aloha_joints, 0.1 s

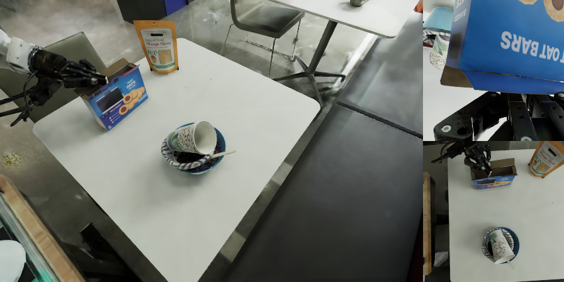R joints 41 24 7 -126 -72 97 141, 482 183 157, 54 -77 -33, 78 61 -15, 9. Camera 303 -394 568, 43 36 -83, 63 -77 -1
[0.712, 0.414, 0.127, -2.197, -1.259, 1.698, 2.469, 0.10]

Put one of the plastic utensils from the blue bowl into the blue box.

[0.712, 0.414, 0.127, -2.197, -1.259, 1.698, 2.469, 0.34]
